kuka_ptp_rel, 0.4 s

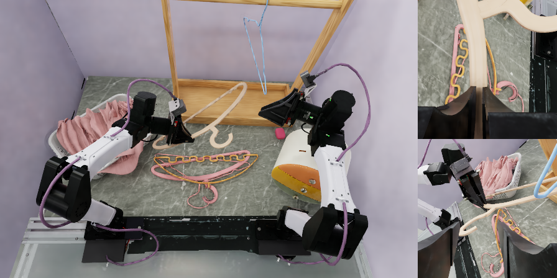R joints -11 66 56 11 -77 37, 281 -188 370, 41 91 1, 75 -33 -57, 48. L joints -24 83 56 -8 58 12, 269 38 214, 7 -95 -30, -94 -17 31, 8. Camera -186 10 966, 52 -4 -86, 0 -100 4

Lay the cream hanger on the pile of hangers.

R: PTP_REL {A1 -4.55, A2 8.11, A3 4.82, A4 18.85, A5 2.24, A6 23.96}
R: GRIP(49.2)
L: PTP_REL {A1 -1.04, A2 3.19, A3 0.14, A4 -9.25, A5 -1.54, A6 17.29}
L: GRIP(0.0)
